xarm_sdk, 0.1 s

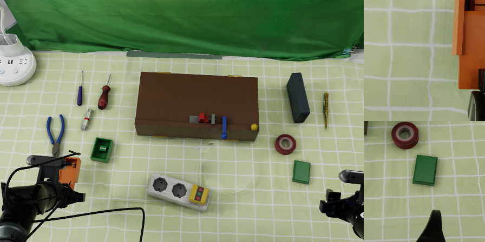R 248 -330 178, 58 0 -82, 0 -100 0, 59. L 233 319 73, 30 -1 -95, 1 -100 1, 11. Camera 11 9 1027, 42 3 -91, 7 -100 0
right.set_servo_cartesian([247.5, -329.9, 178.5, 179.7, -35.4, 0.3])
right.set_gripper_position(498)
left.set_servo_cartesian([233.0, 318.5, 73.0, 179.4, -17.4, 0.7])
left.set_gripper_position(91)

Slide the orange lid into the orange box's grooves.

right.set_servo_cartesian([247.4, -329.8, 178.4, 179.8, -35.4, 0.2])
right.set_gripper_position(508)
left.set_servo_cartesian([235.7, 320.2, 82.6, 179.9, -19.3, 0.6])
left.set_gripper_position(27)
